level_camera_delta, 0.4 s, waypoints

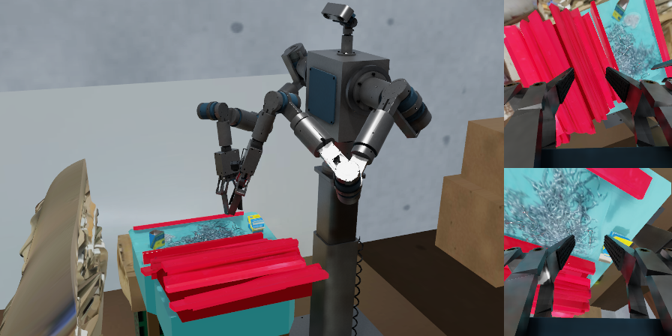R -67 817 1806, 11 98 -14, 75 1 66, 52. L -61 696 1554, -34 94 0, 0 0 100, 56. Camera 908, 0 34 94, 100 0 0

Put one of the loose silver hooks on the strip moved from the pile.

R501515502501500500491 L500500500500500500502
